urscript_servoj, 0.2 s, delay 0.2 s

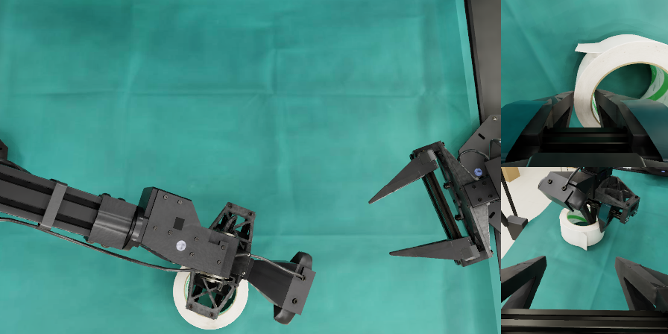R joints 17 -36 80 0 -30 0, -94 -193 178, -31 92 -25, 95 32 -1, 65. L joints -18 29 -1 -2 62 6, -135 22 43, -1 0 -100, -93 36 1, 20. Camera -151 1 780, 21 -3 -98, -1 -100 3
servoj([0.3016, -0.6233, 1.3924, -0.0046, -0.5160, 0.0027]) # right
rq_move(0) # right
servoj([-0.3076, 0.5104, -0.0231, -0.0309, 1.0833, 0.0986]) # left
rq_move(175) # left

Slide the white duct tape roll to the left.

servoj([-0.3325, 0.3577, 0.1162, -0.0283, 1.1054, -0.0291]) # left
rq_move(255) # left
